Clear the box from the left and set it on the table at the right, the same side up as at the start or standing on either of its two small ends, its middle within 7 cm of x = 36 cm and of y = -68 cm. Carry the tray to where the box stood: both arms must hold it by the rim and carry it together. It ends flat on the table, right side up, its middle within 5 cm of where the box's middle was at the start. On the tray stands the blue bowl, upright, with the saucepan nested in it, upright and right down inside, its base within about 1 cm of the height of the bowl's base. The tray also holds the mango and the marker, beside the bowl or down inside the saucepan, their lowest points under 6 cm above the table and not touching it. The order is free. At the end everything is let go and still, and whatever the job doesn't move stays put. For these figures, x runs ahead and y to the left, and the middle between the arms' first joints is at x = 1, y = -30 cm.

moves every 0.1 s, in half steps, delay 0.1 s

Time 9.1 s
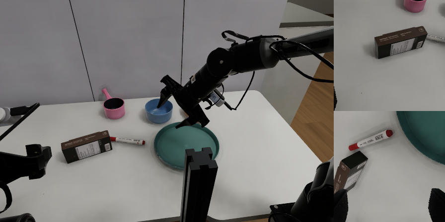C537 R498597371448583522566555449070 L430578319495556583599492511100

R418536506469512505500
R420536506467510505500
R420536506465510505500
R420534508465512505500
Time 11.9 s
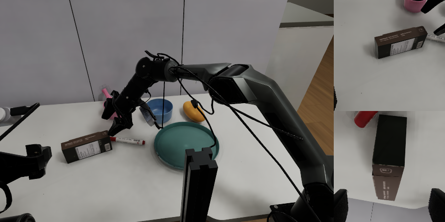C537 R451615382438576481542512410070 L430578319495556583599492511100

hold
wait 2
R485514494
R471528490
R458542483
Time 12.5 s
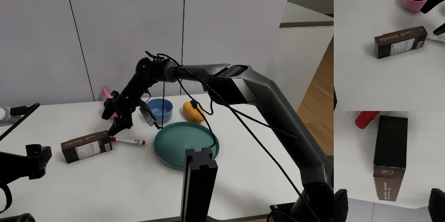C537 R450616382438576481542511410070 L430578319495556583599492511100

R451546476
R455544479
R458540485
R465532493506502503500
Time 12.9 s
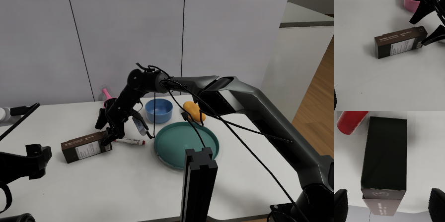C537 R444624378439576478543508410070 L430578319495556583599492511100

R468528495506502503500
R474522496506500503500
R478516497
R484508498
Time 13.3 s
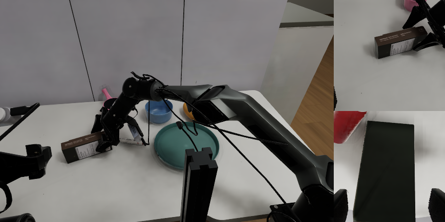C537 R440629377438576479542509410070 L430578319495556583599492511100

R490502498
R492500499
R494500499
R494500499
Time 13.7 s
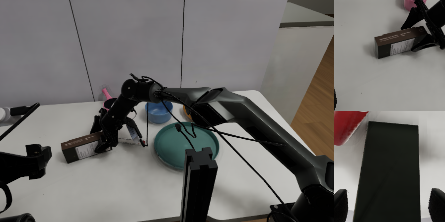C537 R439630377438576479542510410070 L430578319495556583599492511100

R494500497
R496500497504500501460
R496500499502500500460
R500500502502500500468
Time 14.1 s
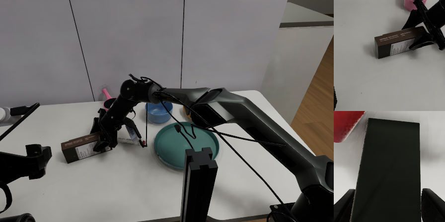C537 R438630377438576480542511410045 L430578319495556583599492511100

R502498502500500500487
R502500500500500498494
R500500500500500500495
R500500500500500500495
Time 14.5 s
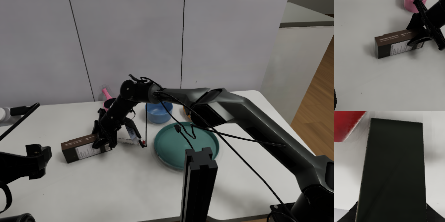C537 R438630377438576480542511410028 L430578319495556583599492511100

R500498500500500500495
R502476500500500500505
R502454500
R502440498
R500428498
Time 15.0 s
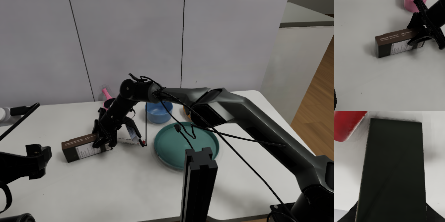C537 R438629377439577481542511410028 L430578319495556583599492511100

R498440498
R498460498
R499476496
R499482496
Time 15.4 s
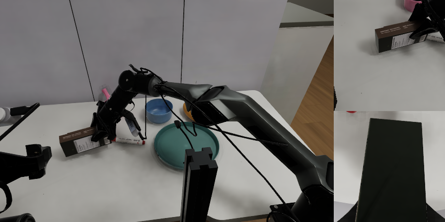C537 R438623377439577481542511410028 L430578319495556583599492511100

R497482495
R497482495
R497484495
R498486498
R498492500
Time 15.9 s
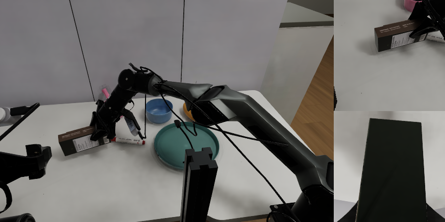C537 R438621377438576481542511410028 L430578319495556583599492511100

hold
hold
hold
R500504500
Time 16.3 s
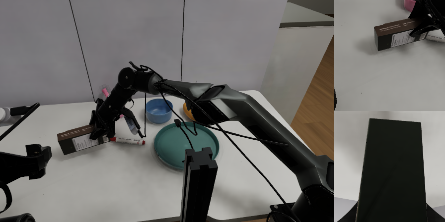C537 R438620377438576481542512410028 L430578319495556583599492511100

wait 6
R516498504511492496500
R531494509522484491500
R547488513532476489500 L500500516494496489460
R554480516538470488500 L499500532488492476460
R558476519541468486500 L502500551483486465460
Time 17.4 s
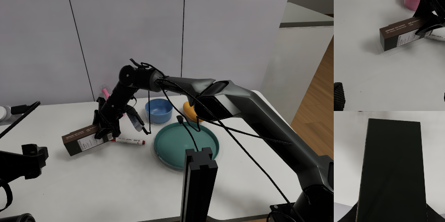C537 R442619378443581483550518416027 L430579320496559581599489512075

R559476523541466486500 L503498561481482463471
R565478522539466484500 L507500570481478463484
R568480520539466484500 L513504573481478465495
R571482523537464483500 L519510576479476466500
